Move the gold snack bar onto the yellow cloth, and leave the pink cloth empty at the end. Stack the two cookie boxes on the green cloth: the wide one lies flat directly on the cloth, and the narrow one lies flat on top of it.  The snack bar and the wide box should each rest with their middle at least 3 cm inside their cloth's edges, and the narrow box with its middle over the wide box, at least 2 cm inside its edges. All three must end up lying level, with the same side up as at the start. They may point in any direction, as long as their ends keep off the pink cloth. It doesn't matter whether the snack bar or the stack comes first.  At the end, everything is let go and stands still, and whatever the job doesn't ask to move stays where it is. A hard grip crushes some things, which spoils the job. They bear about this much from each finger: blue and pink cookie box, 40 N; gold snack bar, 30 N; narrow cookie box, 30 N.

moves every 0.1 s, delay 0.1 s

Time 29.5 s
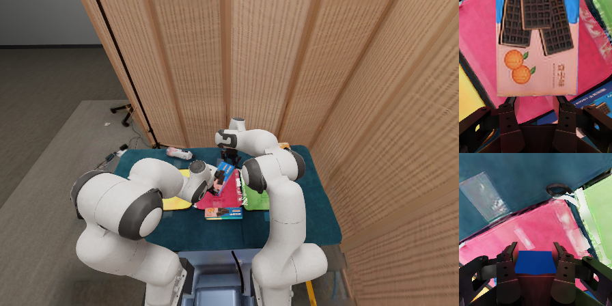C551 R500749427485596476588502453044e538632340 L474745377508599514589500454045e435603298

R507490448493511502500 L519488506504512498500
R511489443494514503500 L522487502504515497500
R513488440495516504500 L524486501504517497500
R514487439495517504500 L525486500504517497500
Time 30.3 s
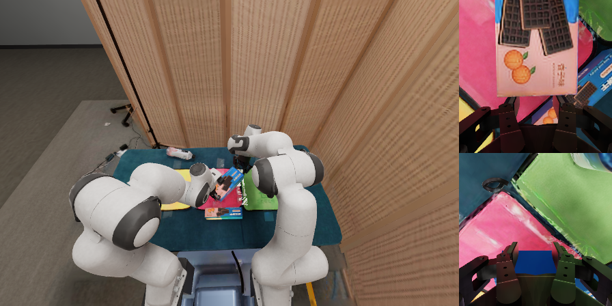C551 R518748412479595478572500431044e545619329 L479745371512599512572499431045e435602294

R514490449497518504500 L537489508503518497500
R514491452497518504500 L540489510503518497500
R515491455497518504500 L544490513503518497500
R516491459498518503500 L547491514502518497500
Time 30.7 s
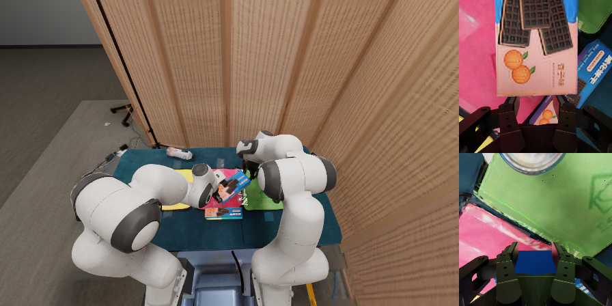C551 R529747403475595482559500420044e548614321 L483744369514598510559500420045e435602294

R516491462498519503500 L549494517502519497500
R516492464498519504500 L551496518501519498500
R516492467498520504500 L553499520501520498500
R517492470498520504500 L556500521501520498500
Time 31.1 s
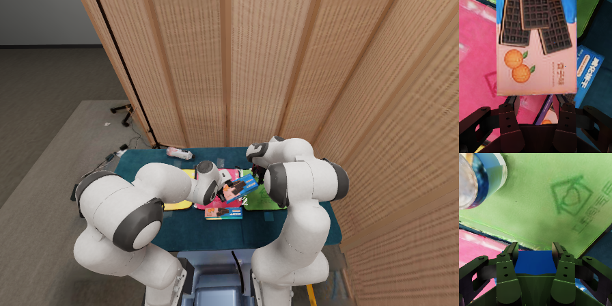C551 R542747395472595486544500410044e552610315 L491742371517598508544500410045e437602296

R517492473499520504500 L558502523500521498500
R516492475499521504500 L560503524500522498500
R517493480499518504500 L563504524500519498500
R517493485499515504500 L566505522500516499500
